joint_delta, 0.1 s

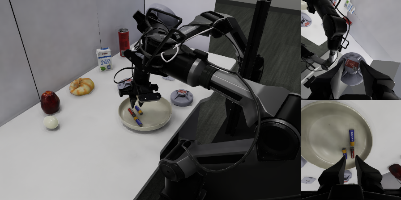R joints 58 134 -108 -15 65 -81, 293 83 65, 23 -2 -97, 55 82 11, 24. L joints -5 41 -42 -77 52 -57, 187 119 395, 54 -83 -13, 65 31 70, 44. Camera -159 683 651, 43 -67 -60, -84 -54 -1

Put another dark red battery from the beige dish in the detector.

R518524498450481505501 L500500500500500500477
